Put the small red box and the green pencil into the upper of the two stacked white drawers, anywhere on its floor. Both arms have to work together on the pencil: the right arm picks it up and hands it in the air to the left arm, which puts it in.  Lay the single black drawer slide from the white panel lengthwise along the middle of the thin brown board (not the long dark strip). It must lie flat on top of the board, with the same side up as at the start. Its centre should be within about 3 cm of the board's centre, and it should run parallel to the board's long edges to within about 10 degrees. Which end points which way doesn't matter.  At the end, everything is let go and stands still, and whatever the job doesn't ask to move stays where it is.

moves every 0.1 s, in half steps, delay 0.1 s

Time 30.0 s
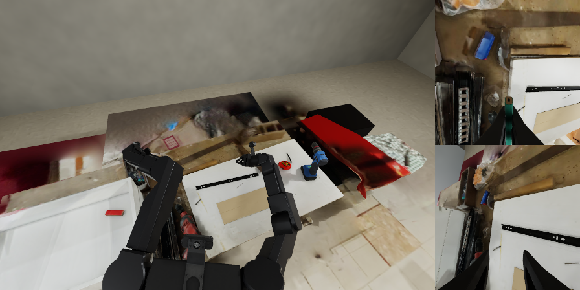C550 R535732415424557531564567537034e589719325 L406733413533591526580459543005e455678359

R575520488496506494506 L463482463498490502496
R567514487498502498506 L462486453494490504496
R579512484 L447482440492486507496e488460499
R575516490496506500500 L463478463496490506496e486456499
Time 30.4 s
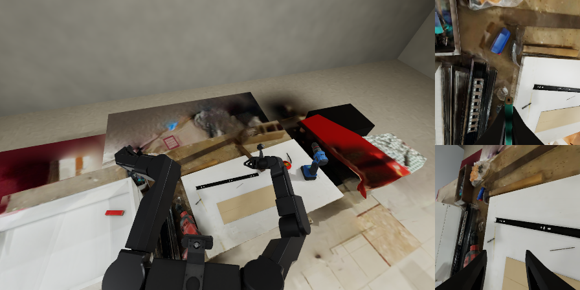C550 R546734412425559531566564538039e596716320 L399733404527594522580466549005e453674359

R571516490496508500500e530480478 L467474464500488500496
R563516487e531476480 L468486450494490500496
R581520482496504496500 L457488435490486503496
R566510493496506498500 L464484455496488502496
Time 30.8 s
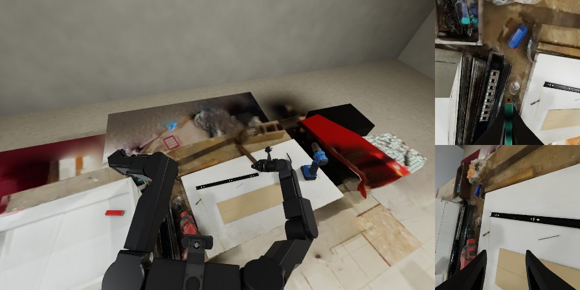C550 R557736409425559531566565537039e600714316 L392731396524595520577469555005e451669359

R546504498498506500500 L465482457498490502496e480462498
R532500498 L462484449496490502496e476460498
R536500495e515476493 L457482441496486500496
R536502497e517472493 L471492458496490500496
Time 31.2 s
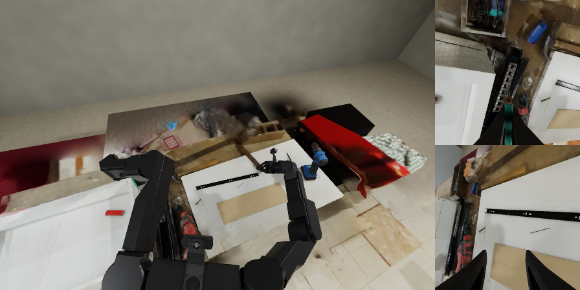C550 R561736408424557531565567537039e602712315 L385729386520596518575473561005e448666359

R540506497496506494500 L471496456496492502496
R530500500 L462498449496492502496e470482500
R526500500 L448500430492488503496e458482501
R526498500 L465494457498490498496
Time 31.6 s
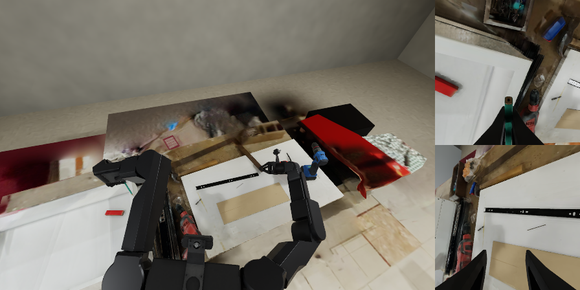C550 R565737407426559531567565536039e604709314 L378730376517598514573478565005e444665359

R528498500500504500505e512476497 L467494460498492502496
R530498500500504500505e512474497 L464498455496494502496
R540504497498504496500 L451504436494490502496
R532502500 L462506453496492502496
